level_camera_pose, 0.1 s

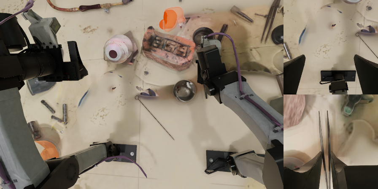R 121 686 231, 0 81 58, 100 0 0, 15. L -314 424 181, 3 87 49, 100 0 -6, 87. Camera 732, -20 96 22, 98 21 0
R530671308500581558600500500015 L422606295503587549600500494087

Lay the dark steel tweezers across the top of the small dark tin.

R532659325505579562599502489000
